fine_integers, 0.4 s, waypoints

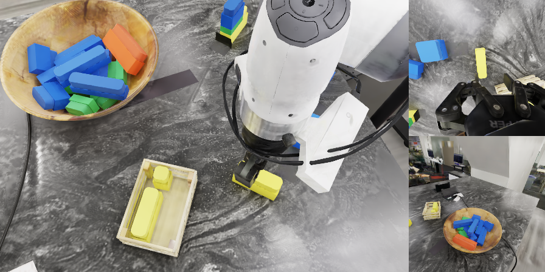R 445 335 140, -2 2 -100, 87 49 -1, 57. Camera 631 489 685, -21 -40 -89, -89 46 0
44504,33536,14020,-15708,-26829,-108,5737

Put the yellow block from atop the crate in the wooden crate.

42840,33473,11052,-14308,-27892,76,5726
